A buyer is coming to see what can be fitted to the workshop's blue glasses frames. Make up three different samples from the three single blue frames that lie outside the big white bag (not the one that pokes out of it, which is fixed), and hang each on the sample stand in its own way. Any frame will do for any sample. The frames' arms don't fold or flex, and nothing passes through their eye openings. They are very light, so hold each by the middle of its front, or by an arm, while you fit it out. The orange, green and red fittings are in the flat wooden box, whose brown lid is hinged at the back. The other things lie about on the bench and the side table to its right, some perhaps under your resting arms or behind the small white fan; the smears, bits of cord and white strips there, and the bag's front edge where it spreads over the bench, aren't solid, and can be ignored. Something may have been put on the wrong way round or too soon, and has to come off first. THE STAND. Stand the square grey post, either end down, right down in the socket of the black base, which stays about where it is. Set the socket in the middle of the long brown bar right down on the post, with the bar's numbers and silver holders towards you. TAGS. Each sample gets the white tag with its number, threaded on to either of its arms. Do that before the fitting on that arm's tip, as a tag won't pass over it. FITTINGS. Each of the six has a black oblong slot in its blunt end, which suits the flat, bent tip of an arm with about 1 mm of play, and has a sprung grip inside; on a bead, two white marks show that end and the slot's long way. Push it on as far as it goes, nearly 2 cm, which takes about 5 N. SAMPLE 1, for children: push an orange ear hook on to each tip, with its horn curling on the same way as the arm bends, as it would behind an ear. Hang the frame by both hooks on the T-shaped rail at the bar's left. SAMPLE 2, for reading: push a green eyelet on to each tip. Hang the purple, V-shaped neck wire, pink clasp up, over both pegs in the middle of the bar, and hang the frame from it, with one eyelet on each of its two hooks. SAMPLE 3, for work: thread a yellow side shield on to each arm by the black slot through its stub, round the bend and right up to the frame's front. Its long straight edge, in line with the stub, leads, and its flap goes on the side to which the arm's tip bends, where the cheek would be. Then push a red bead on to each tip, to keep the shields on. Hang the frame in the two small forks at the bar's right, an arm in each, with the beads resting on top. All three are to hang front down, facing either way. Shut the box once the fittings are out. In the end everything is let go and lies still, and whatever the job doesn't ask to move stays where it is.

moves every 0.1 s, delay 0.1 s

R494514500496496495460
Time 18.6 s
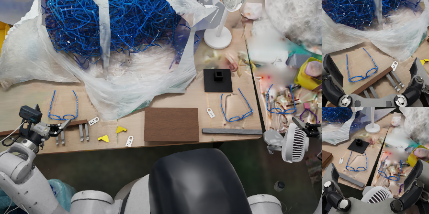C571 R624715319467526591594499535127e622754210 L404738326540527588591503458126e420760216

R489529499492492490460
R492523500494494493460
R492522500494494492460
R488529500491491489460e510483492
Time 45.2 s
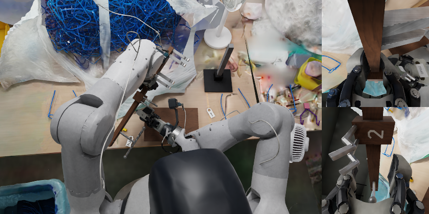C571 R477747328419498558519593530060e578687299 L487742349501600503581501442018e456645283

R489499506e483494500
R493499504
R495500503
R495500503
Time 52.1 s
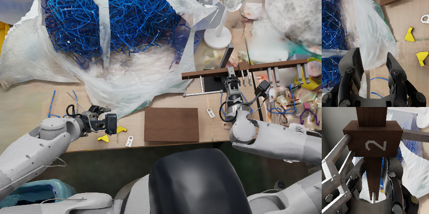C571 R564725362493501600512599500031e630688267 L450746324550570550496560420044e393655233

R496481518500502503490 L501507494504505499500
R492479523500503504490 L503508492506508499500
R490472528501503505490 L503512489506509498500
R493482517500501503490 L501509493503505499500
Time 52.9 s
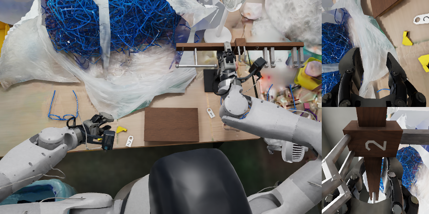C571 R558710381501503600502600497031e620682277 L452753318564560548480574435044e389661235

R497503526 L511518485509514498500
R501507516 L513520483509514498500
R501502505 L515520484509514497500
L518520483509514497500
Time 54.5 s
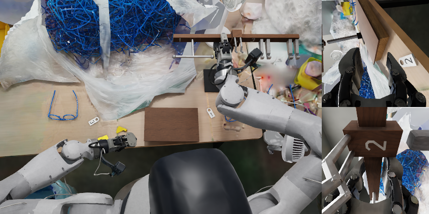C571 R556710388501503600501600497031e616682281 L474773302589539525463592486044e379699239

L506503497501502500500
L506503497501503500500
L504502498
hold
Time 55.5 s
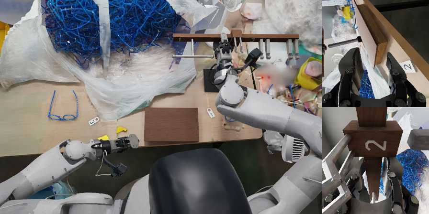C571 R555711388500502600500600498031e616682281 L476774301589539522463592488044e379703238

R500511500
R500509500
R500509500
R501508500
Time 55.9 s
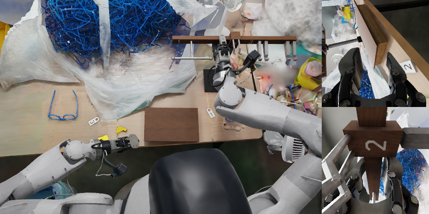C571 R555714388500502600500600498031e615683282 L476774301589539522463592488044e379703238

R501508500
R501508500
R501508500
R500505500
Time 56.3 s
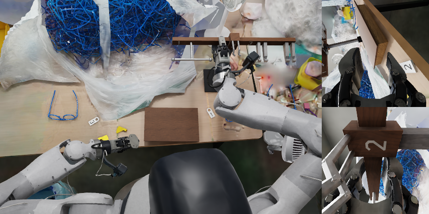C571 R555715388501503600500600497031e615684283 L476774301589539522463592488044e379703238

R500503500
R500503500
R501503500
R501503500
R501502500
R501502500
R501503499
R501503499
R501503500
R501502500
R501502500
R501503500
R500505500
R500508500
R500512499499501499490
R501515499
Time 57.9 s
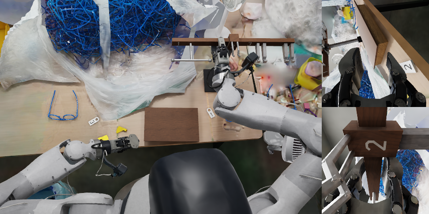C571 R555717388501503600500600497031e615685283 L476774301589539522463592488044e379703238

R500511499
R501510500
R501510500
R501511500
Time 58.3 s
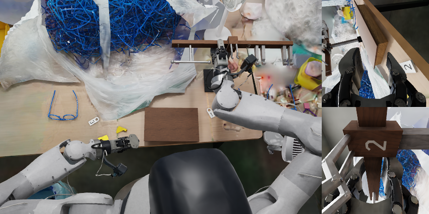C571 R555721388501503600501600497031e614686284 L476774301589539522463592488044e379703238

R501508499e497496501
R500507499e496495501
R500506499
R500508500
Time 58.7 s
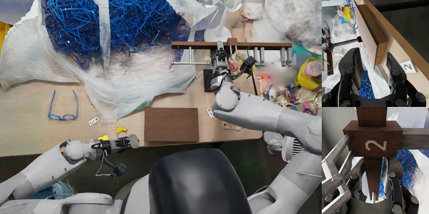C571 R555723388502503600501600497031e613685285 L476774301589539522463592488044e379703238

R501508500
R501507499
R501505499
R501505499
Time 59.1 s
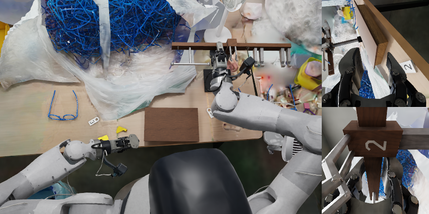C571 R555724388501503600501600497031e612686285 L476774301589539522463592488044e379703238

R501504499
R501504499
R500504500
R500504500
R501504499
R501504499
R500504499
R500504499
R501504499
R501504499
R500504499499499500520
R500504499499499500520
R501504499499500500517
R501504499
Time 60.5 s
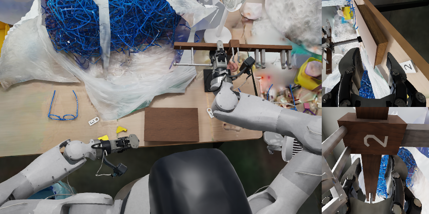C571 R555724388501502600501600498046e613686285 L476774301589539522463592488044e379703238

R501504499
R501504499
R501504499
R501503488
R500502477
R498499472
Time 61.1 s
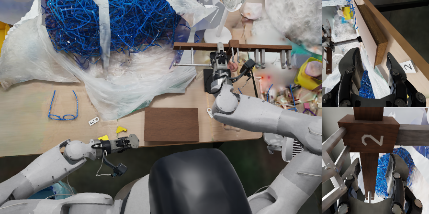C571 R555725386501503600501600497049e613686285 L476774301589539522463592488044e379703238

R498498472
R499499472
R498499472
R498499474
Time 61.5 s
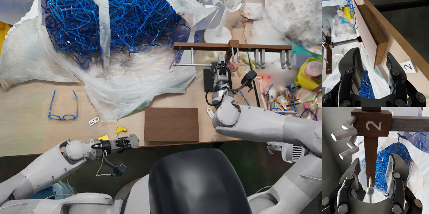C571 R555725374501503600501600497049e617684281 L476774301589539522463592488044e379703238

R498499478
R499499482
R499499490
R500499492
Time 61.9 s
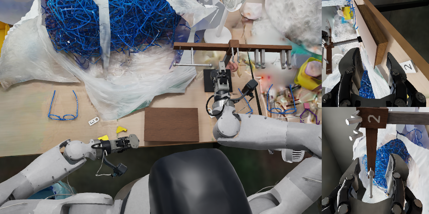C571 R555725365501504600501600496049e619683279 L476774301589539522463592488044e379703238

R500499492
R500500492
R500499493
R500499494
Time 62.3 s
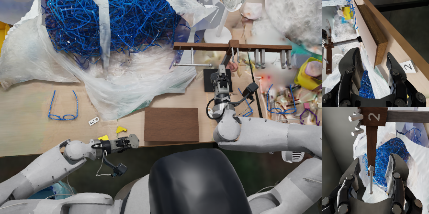C571 R555725362501504600501600496049e619682278 L476774301589539522463592488044e379703238

R499499494
R500499494
R500499494
R500499497e498495500
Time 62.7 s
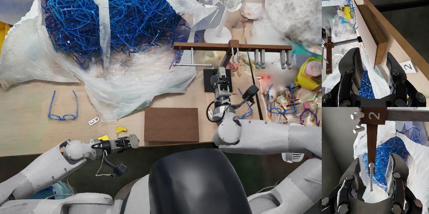C571 R555724360501504600501600496049e619682278 L476774301589539522463592488044e379703238

Re497495500
hold
hold
hold
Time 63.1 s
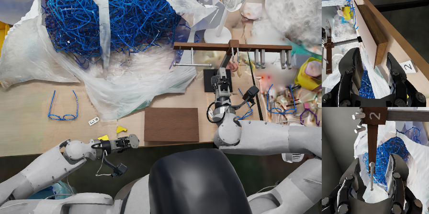C571 R555724359501503600501600497049e619681277 L476774301589539522463592488044e379703238

L509504502500500499477
L519508504500500499477
L522508506500500499486
L521507507
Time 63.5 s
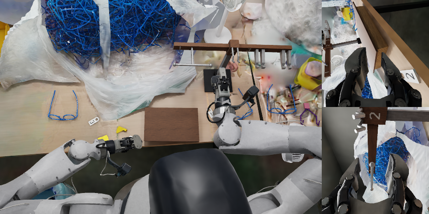C571 R555724359501503600501600497049e619681277 L480776301590539522463592488023e380708238

L517506506
L514505504
L508496504495500497500
L504487505490499495500
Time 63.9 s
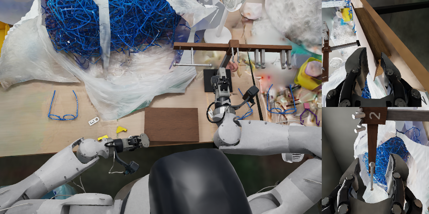C571 R555724359501503600501600497049e619681277 L487779303590538522463592489022e383719239

L500479508488499494500
L500474509486499492500
L498473512485498492500
L498474513485497492500
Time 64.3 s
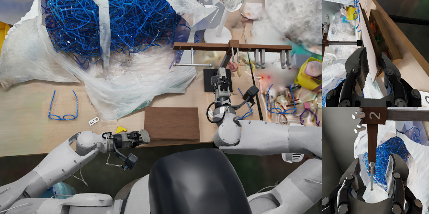C571 R555724359501503600501600497049e619681277 L489772305593533516473591470022e383719240

L498475515485496493500
L498476516485496493500
L498477518486495493500
L499479520485494493500
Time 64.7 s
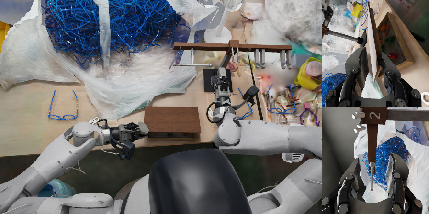C571 R555724359501503600501600497049e619681277 L488761309596525513485583447022e383719242

L504486514491494497500e503508501
L509492508497495501500
L522496501499492505500
L532498498500489509500
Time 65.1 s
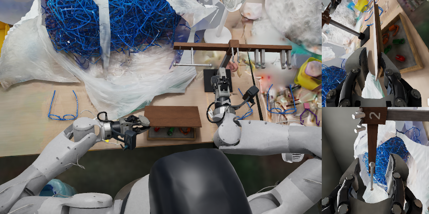C571 R555724359501503600501600497049e619681277 L491756316595525520494575434022e384722243

L523497494500495505500
L524497494500495505500
L530501500500489509500
L526495494501494504500
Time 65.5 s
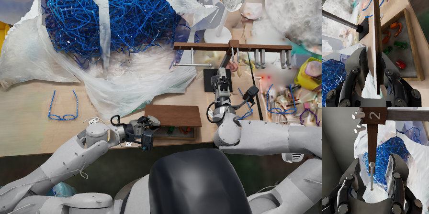C571 R555724359501503600501600497049e619681277 L501757316587537533494574433022e387728244

L526494495501494504500
L530500500500489510500
L526494495500495504500
L514485504494497497500
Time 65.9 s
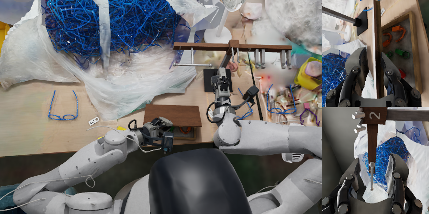C571 R555724359501503600501600497049e619681277 L510757316578546544495574432022e394739248

L504484519488493497500e521518516
L503478529487492496500e524517522
L502478532486492494500
L500481535486492495500
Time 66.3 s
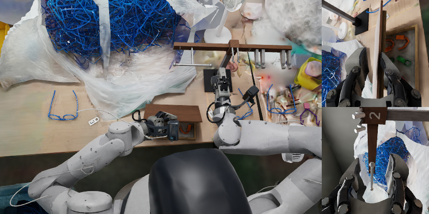C571 R555724359501503600501600497049e619681277 L515751321577549541504559420022e403746256

L499484536486491497500
L499487538486490498500
L500490538485490498500
L500494538485490498500
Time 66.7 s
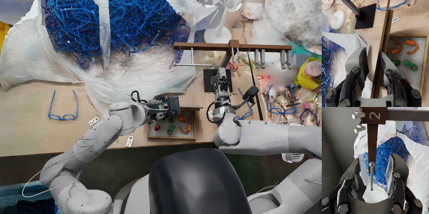C571 R555724359501503600501600497049e619681277 L515746334574555538517539409022e411746268

L500497538485490499500
L500501537484490500500
L500503535485491501500
L500502522491495501500
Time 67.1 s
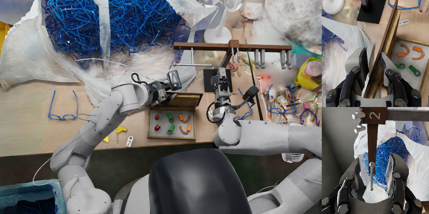C571 R555724359501503600501600497049e619681277 L515745349570563534530517406022e419743279

L496500517492496501500
L494499517489495501500
L495498514493496501500e497483512
L487487502e483482504
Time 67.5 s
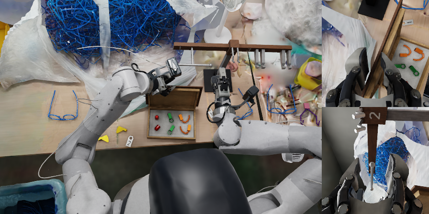C571 R555724359501503600501600497049e619681277 L514746355568568529535505407022e423739285

L476480494
L483485497
L494494501e492494499
Le495496500
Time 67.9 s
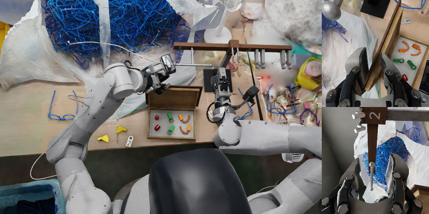C571 R555724359501503600501600497049e619681277 L509740354567568529536504407022e418734286

L498500501
hold
hold
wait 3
R510505494497497496490 L490499488497498503514
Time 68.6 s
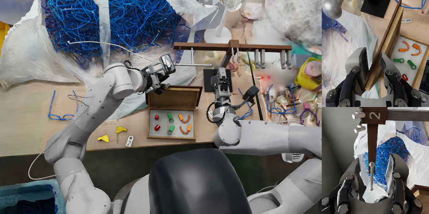C571 R555724359501503600501600497049e620681276 L508740354567569529536504407022e416733286

R521510489494494493490 L480498477494495506514
R529512488493495493494 L477496473493495507509
R531511488493495492500 L477501473492494508500e474477494
R532511488492494491500 L477504474492492508500e472473493
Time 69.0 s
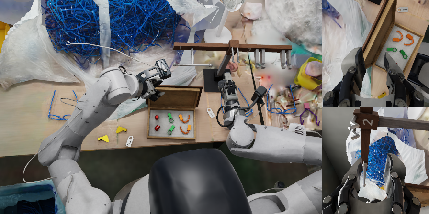C571 R562728356493512599512599489040e629682264 L501740345559576526542498409035e411730284

R527508490494495493500 L480505479495494508500
R528508491494495494500 L483507479494494508500
R531511490492493492500 L480510476492491508500
R528507494495496494500e515541454 L485507481494493506500e484480494
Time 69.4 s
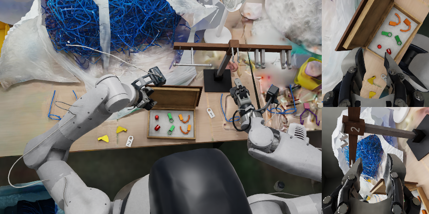C571 R573734351484525596526594479040e639688245 L492742336547585523553494416035e404723281

R528505496495496494500e505514465 L486509482494493506500e484476494
R530509493493493492500 L480512481494491509500
R531506495495496492500 L485510483495494507500
R533509496494496491500 L487511483495493506500
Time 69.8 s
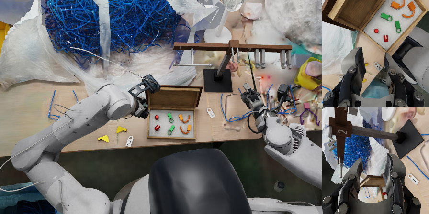C571 R583738348478535591538589474040e641689231 L486746328536591520563491423035e398716279

R531513494492493491500 L484514481493490507500e489479495
R530509497494496492500 L487512484494492506500
R529509497494496492500 L486512486495492506500
R531512495492493490500 L484515482493490507500
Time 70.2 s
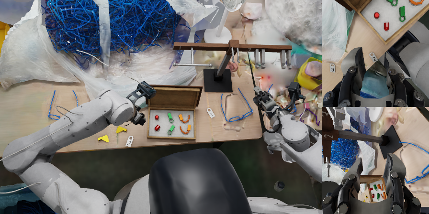C571 R594742346475547585550581470040e637678227 L481751321527595516574490433035e395710277

R529509497494495492500 L487513485495492506500
R529511498494495492500 L487514486495492506500
R531515496492493491500 L485517482493489507500e496486497
R528511498494495492500 L488514485495492506500
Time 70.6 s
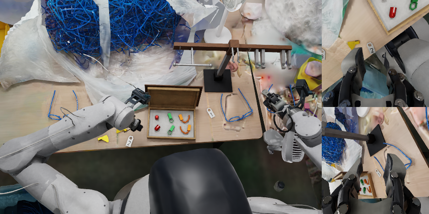C571 R605747344473558577562571468040e635673227 L475757315516598510583491445035e393706276

R528511499494495492500 L488515486496492505500
R530513498492493491500 L486519483494489506500
R527509500494495492500 L488516485494492505500e499490500
R527510500494494492500 L488517486494492505500
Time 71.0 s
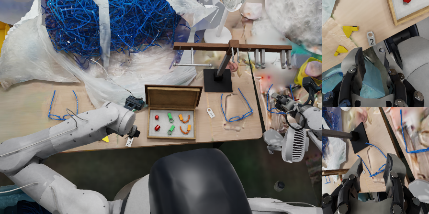C571 R616752343474569568573560467040e634671230 L470764308508600504591494458035e392704275

R530513499492492491500 L485522485494488507500
R526510501494495492500 L489519486495491505500
R526510502494495492500 L496510491497498502500
R530513501492492491500 L499503497e501487502
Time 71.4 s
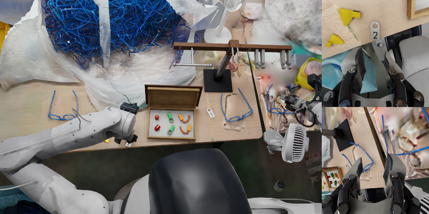C571 R627756342476578558582548470040e633670236 L465770304501600498595498470035e392702275

R526510502494495492500 Le501484503
R526511503493495492500 L498500502
R530513502491492491500e500509523
R526510503494494492500e501509518
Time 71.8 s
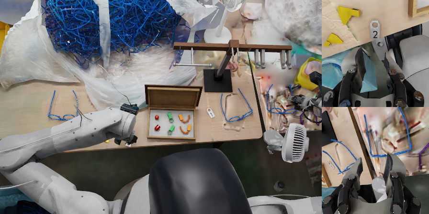C571 R638760342481586547590534474040e632671244 L465771303501600497595498470035e392698276

R525511504495494493500 Le501487502
R530514503492492491500 Le502484502
R526511503493495492500 L498499502
R525511505494495492500
